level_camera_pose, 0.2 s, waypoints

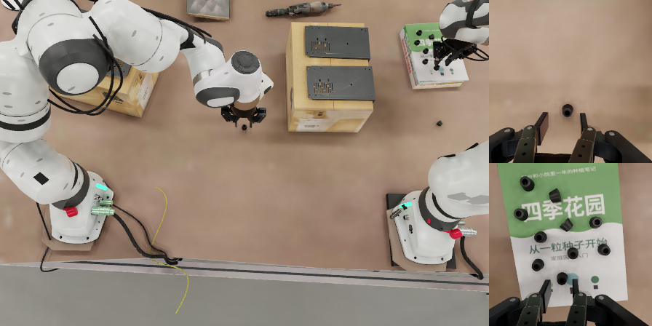R 673 1112 747, 0 100 -1, 100 0 -3, 32. L 9 1165 541, 0 100 0, 100 0 -4, 45. Camera 1205, 1 94 33, 100 -1 0
R668778437500600499600500497032 L502791385500600500600500496045

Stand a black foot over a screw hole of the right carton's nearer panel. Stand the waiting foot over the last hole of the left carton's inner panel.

R668778437500600499600500497033 L502791386500600500600500496044
